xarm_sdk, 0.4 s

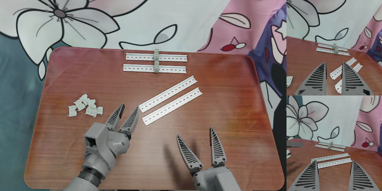R 359 -247 157, 92 4 -39, 7 -100 7, 104. L 475 -41 134, 77 -46 -43, -32 -88 36, 50. Camera 325 -40 724, 31 -9 -95, -12 -99 5
right.set_servo_cartesian([358.8, -246.8, 156.8, 170.1, -66.8, 13.3])
right.set_gripper_position(735)
left.set_servo_cartesian([475.0, -41.2, 134.1, 140.4, -55.7, 14.3])
left.set_gripper_position(353)

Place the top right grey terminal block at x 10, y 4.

right.set_servo_cartesian([399.3, -147.7, 148.7, 152.5, -61.5, 50.1])
right.set_gripper_position(473)
left.set_servo_cartesian([405.8, 71.2, 139.7, 152.8, -61.2, 9.7])
left.set_gripper_position(363)
